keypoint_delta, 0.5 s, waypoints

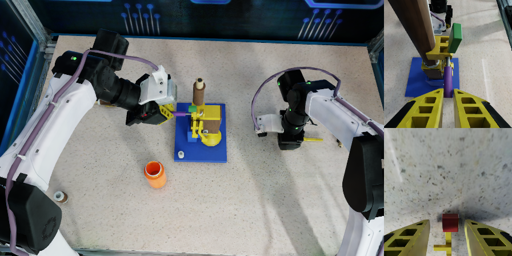R 279 811 349, 4 100 -1, 4 1 100, 38. L -51 602 322, 75 66 -2, -1 -2 -100, 9. Camera 826, 1 90 43, 100 -1 0

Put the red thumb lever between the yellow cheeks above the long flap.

R499501501500500500499498509 L501499499498501511497501493
